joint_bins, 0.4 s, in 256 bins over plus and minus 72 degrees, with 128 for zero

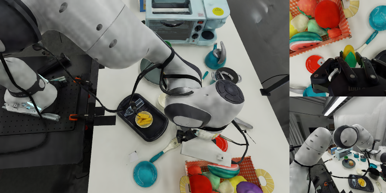R joints -15 43 -8 -90 -8 135 -85, 645 -292 105, -5 -20 -98, -94 33 -2, 42. Camera 459 -379 747, 4 45 -89, 100 -8 0

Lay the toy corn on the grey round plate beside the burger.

146 119 123 118 138 117 188 4
